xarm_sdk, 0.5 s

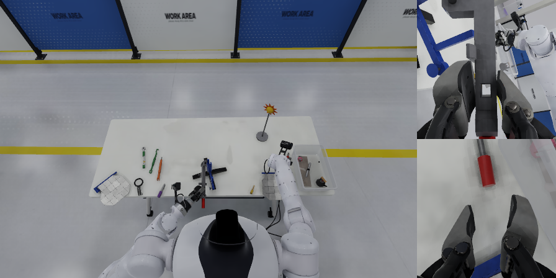R 582 -413 61, 48 -42 -77, -47 -87 18, 35. L 357 96 168, 75 -66 -7, -22 -35 91, 22. Camera -94 26 1335, 55 3 -84, 2 -100 -3
right.set_servo_cartesian([582.0, -413.3, 61.0, 166.9, -37.7, -20.2])
right.set_gripper_position(251)
left.set_servo_cartesian([357.5, 96.1, 168.4, 94.6, -23.6, 46.6])
left.set_gripper_position(154)

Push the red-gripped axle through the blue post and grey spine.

right.set_servo_cartesian([582.3, -413.0, 61.5, 167.1, -37.7, -20.3])
right.set_gripper_position(243)
left.set_servo_cartesian([375.3, 57.8, 182.6, 92.3, -8.8, 52.2])
left.set_gripper_position(0)
